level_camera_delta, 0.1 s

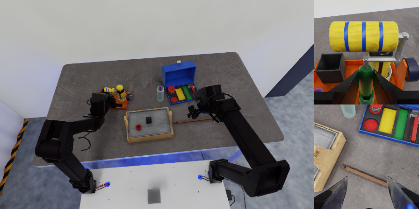R 188 699 438, -27 82 50, 87 0 49, 55. L -270 776 564, 12 41 90, 99 0 -13, 18. Camera 881, 0 83 55, 100 1 0

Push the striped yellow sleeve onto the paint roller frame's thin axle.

R500500500500500500501 L500510499501500499482
